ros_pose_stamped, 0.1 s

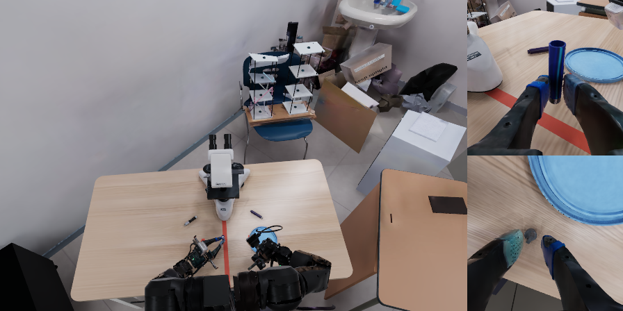R 175 -160 25, 1 2 -100, 54 -84 -1, 20. L 264 10 81, 54 -84 1, -84 -54 0, 12. Camera -114 -37 1285, 56 -3 -83, -9 -100 -2
right_pose: {position: {x: 0.1750, y: -0.1596, z: 0.0250}, orientation: {x: -0.960, y: -0.279, z: -0.006, w: 0.007}}
right_gripper: {position: 0.0200}
left_pose: {position: {x: 0.2643, y: 0.0103, z: 0.0809}, orientation: {x: 0.618, y: -0.339, z: 0.621, w: 0.342}}
left_gripper: {position: 0.0119}

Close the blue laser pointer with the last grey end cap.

right_pose: {position: {x: 0.1732, y: -0.1600, z: 0.0183}, orientation: {x: -0.959, y: -0.284, z: -0.004, w: 0.006}}
right_gripper: {position: 0.0211}
left_pose: {position: {x: 0.2642, y: 0.0103, z: 0.0811}, orientation: {x: 0.618, y: -0.340, z: 0.621, w: 0.342}}
left_gripper: {position: 0.0000}
